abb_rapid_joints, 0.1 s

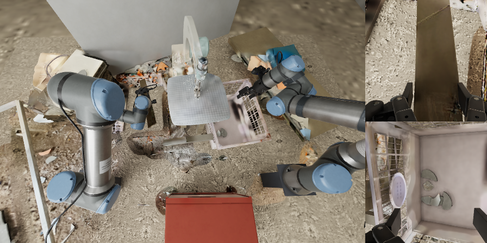R joints -55 -99 -123 -34 105 27, 461 -308 383, 5 34 -94, 16 -93 -33, 87. L joints -107 -136 -121 12 105 -28, 552 315 175, 47 12 -87, 25 -97 0, 56. Camera 1 74 1143, 38 -2 -92, -3 -100 1
T_ROB_R: MoveAbsJ [-55.2,-99.1,-122.8,-34.1,104.5,27.1], vmax, fine, tool0;
T_ROB_R: g_MoveTo 87.1;
T_ROB_L: MoveAbsJ [-106.7,-136.1,-120.7,12.4,104.7,-28.5], vmax, fine, tool0;
T_ROB_L: g_MoveTo 56.4;

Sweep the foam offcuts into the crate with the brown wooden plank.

T_ROB_L: MoveAbsJ [-103.5,-147.1,-118.5,22.8,102.5,-23.6], vmax, fine, tool0;
T_ROB_L: g_MoveTo 16.3;
